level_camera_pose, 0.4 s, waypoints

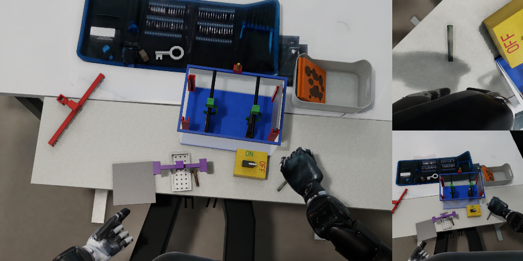R 257 1221 227, 14 96 26, -74 -7 67, 22, tips -33 89 167, -36 135 178, -33 94 115, -52 95 112, -70 99 108. L -179 1278 117, 58 1 81, -1 100 -1, 29, tips 3 89 164, 5 141 177, 14 99 111, 32 102 111, 50 107 111. Camera 1279, 0 97 25, 100 0 0
R564805307514596526426493567022t500500500i500500500m500500500r500500500l500500500 L455820279558501581499600499029t500500500i500500500m500500500r500500500l500500500

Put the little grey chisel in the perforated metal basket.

R563806305515596526426493567028 L456819281559501581500600499026t500499500
